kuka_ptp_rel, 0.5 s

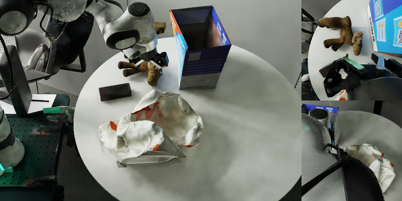R joints 28 14 1 -123 11 149 121, 525 320 98, 12 18 -98, 98 -18 8, 88. Camera 548 -777 1179, -1 65 -76, 100 3 1

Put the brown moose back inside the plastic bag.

PTP_REL {A1 0.15, A2 0.17, A3 0.08, A4 -0.23, A5 0.38, A6 0.86, A7 0.22}
GRIP(87.3)
